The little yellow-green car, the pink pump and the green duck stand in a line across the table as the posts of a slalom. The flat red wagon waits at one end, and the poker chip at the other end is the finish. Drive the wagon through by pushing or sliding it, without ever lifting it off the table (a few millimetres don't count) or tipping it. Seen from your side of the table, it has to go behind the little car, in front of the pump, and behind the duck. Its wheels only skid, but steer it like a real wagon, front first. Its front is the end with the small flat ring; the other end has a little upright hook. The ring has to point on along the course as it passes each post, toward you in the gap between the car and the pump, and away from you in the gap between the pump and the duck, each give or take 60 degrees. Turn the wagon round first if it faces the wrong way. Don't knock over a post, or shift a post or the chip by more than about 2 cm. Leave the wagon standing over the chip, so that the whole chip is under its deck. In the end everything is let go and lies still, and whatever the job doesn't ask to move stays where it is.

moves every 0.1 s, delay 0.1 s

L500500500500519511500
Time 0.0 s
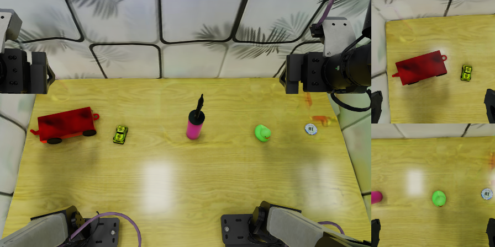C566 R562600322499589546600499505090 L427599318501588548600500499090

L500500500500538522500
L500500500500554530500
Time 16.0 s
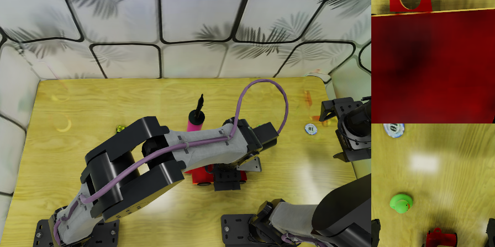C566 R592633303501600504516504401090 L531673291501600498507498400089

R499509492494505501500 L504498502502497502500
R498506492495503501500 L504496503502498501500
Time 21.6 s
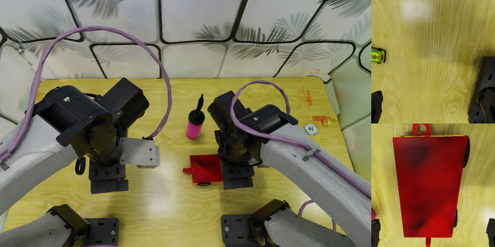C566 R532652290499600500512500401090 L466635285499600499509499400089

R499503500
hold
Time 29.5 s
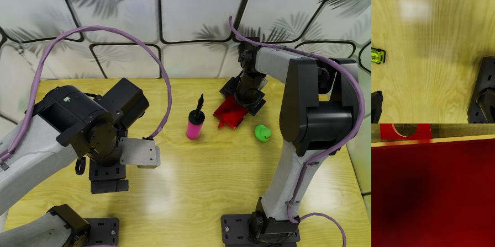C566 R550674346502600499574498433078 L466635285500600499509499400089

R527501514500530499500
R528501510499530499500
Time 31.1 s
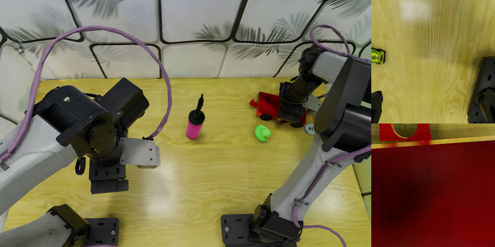C566 R587674340500600497475497403078 L466635285500600499509499400089

R541491480502518497500
R541491480502517497500
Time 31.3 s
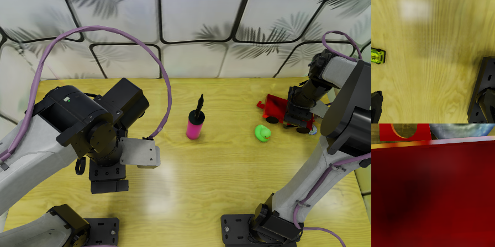C566 R593674337499600497466497406078 L466635285500600499509499400089

R531491485502513497500
R526493487501511497500
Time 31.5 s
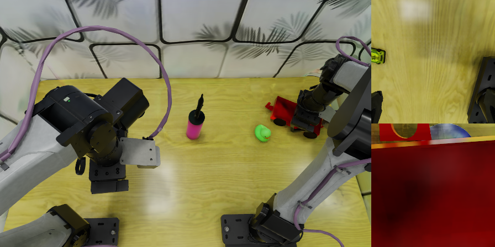C566 R599674333499600498457497410078 L466635285500600499509499400089

R523495489500509498500
R523496489500509498500
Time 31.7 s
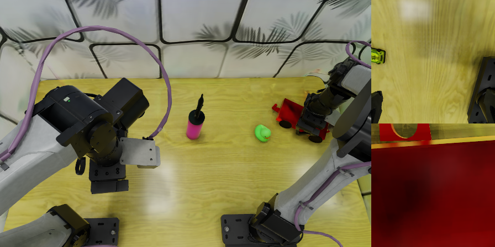C566 R603674331499600497453497412078 L466635285500600499509499400089

R522497489499508498500
R520498491499507499500
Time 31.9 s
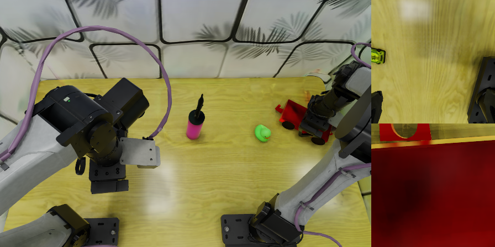C566 R605674329499600497449497414078 L466635285500600499509499400089

R516499494499506499500
R513499495499505499500
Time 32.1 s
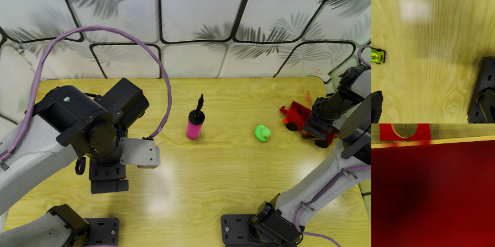C566 R608674328499600497446497416078 L466635285500600499509499400089

R512500495498505499500
R510500496498503499500
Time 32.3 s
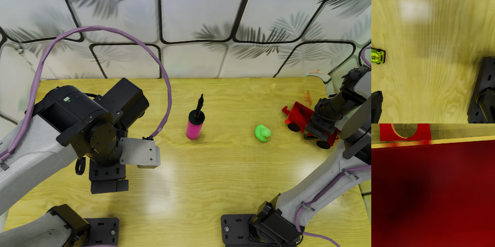C566 R610674327499600497444497417078 L466635285500600499509499400089

R510498496500503500514
R510497495501504500512
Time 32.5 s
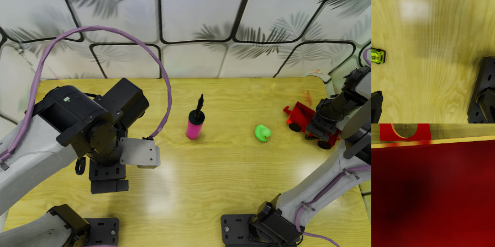C566 R611674327499600497443497418081 L466635285500600499509499400089

R510497495501504501508
R507497498
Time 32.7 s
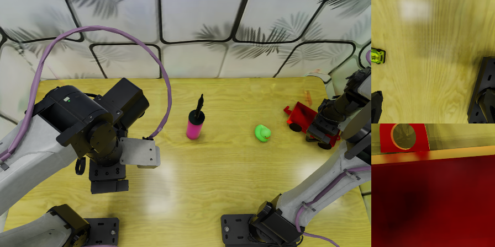C566 R612674326499600497442497419089 L466635285500600499509499400089

R504497500
R502497502
